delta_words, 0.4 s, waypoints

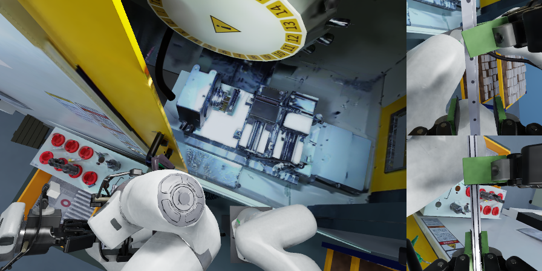R -230 577 20, -59 81 1, -81 -59 1, 11. L -247 597 -53, 81 58 0, 56 -78 -27, 43. Camera 1084, 0 95 32, 100 0 0

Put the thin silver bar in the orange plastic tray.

R right 1 down 1 tipaway 0 close 10 L right 0 tipaway 0 close 4
